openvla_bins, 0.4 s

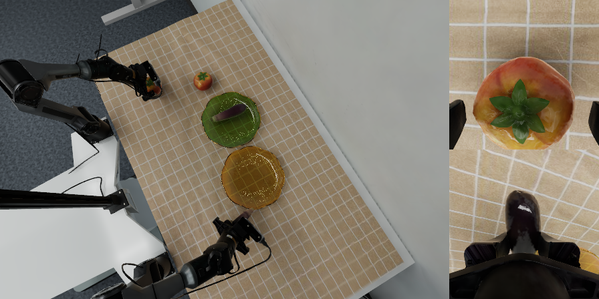R 34 274 813, 20 -2 98, -72 -68 13, 37. L -318 -270 979, 25 0 97, 48 87 -12, 101. Camera 942, 0 -23 -97

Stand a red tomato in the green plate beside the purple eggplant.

144 94 134 124 128 143 75 130 129 136 130 129 127 237
